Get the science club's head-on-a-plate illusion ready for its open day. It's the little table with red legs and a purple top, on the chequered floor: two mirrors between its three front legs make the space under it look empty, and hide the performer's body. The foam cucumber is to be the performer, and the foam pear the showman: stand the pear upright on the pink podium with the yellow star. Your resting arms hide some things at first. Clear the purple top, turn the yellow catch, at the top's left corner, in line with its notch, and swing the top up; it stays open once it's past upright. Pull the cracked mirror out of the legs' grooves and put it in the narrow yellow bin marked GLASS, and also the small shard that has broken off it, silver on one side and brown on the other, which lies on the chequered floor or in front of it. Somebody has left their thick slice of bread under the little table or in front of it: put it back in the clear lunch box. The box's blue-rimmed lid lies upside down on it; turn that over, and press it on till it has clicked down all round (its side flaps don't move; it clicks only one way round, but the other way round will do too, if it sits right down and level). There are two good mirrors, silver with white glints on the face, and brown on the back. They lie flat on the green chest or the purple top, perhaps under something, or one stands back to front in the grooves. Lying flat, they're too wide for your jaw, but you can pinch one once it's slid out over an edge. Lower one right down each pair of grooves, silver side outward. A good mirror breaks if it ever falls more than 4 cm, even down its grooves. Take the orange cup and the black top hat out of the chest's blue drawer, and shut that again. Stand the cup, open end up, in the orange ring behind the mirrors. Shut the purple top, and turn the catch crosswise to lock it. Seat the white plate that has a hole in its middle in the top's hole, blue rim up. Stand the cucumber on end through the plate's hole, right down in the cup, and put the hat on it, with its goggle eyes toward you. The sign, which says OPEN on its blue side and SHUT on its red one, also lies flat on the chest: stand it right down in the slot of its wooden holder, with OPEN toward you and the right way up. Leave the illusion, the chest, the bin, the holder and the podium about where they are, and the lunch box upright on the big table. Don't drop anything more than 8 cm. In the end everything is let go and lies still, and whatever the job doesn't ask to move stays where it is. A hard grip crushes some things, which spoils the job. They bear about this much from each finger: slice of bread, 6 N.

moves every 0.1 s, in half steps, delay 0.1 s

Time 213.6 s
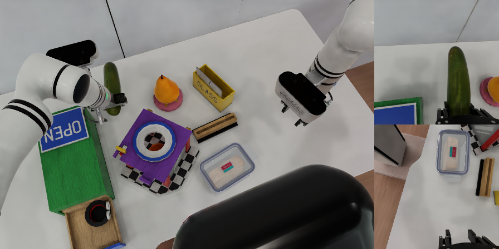C566 R561660334500600500440500580041e607569310 L448665345501593536596489527040e433576266

L502382490490474474490
L501384492490474474490e487454501
L503384493490474474490e494456504
L503388488490474474490
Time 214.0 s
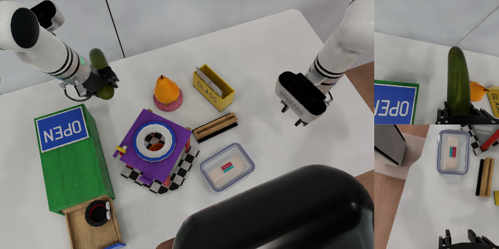C566 R561660334500600500440500580041e607569310 L449642343513595530585474545040e429565266

L507384490490474472490
L509394489489472469490
L514404487486470466490
L522442479485466463490
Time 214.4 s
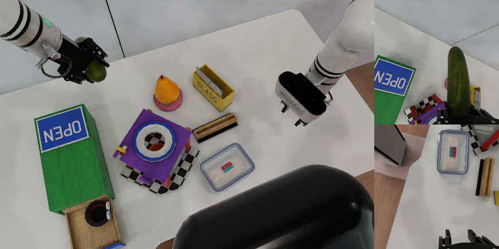C566 R561660334500600500440500580041e607569310 L450621340528593526567462564040e428556267

L529472478484464461490
L526496470482464460490
L525500472482462460490
L525504472485464459490
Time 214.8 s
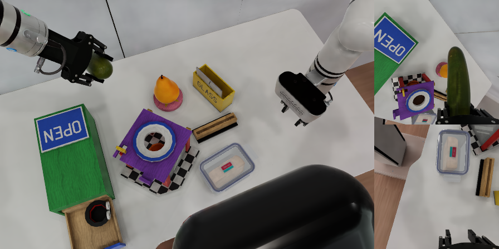C566 R561660334500600500440500580041e607569310 L457614335546585525535456583040e425557264

L524504473485462459490
L526506470482462460490
L530506470484464461490e472576442
L535508469485462459490e478584434
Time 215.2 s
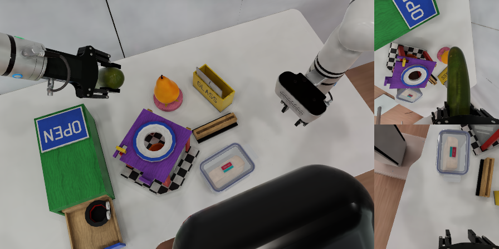C566 R561660334500600500440500580041e607569310 L463614330562572531499462592040e417568254

L538514466483462458490
L538512466483462458490
L538508466485462459490
L538508468485464459490
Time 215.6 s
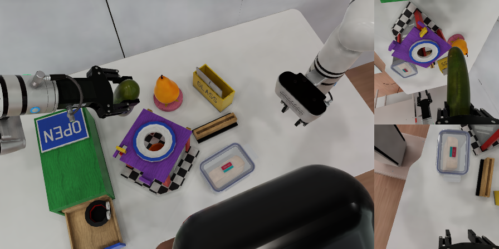C566 R561660334500600500440500580041e607569310 L471615323571557542464478591040e414584239

L535508469486466461490
L527508477488472471490
L520506483492480479490
L508502492497490488490
